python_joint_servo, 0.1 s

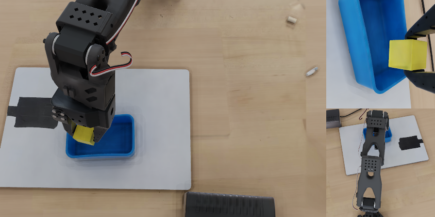R joints 19 50 -58 79 -82, 300 -113 64, 32 -13 -94, 25 97 -5, 24. Camera 390 -1 446, -31 0 -95, 1 100 0
arm.servo_j([0.334, 0.868, -1.020, 1.373, -1.432])
arm.gripper.move(0.024)

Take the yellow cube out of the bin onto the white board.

arm.servo_j([0.420, 0.599, -0.667, 1.301, -1.431])
arm.gripper.move(0.010)
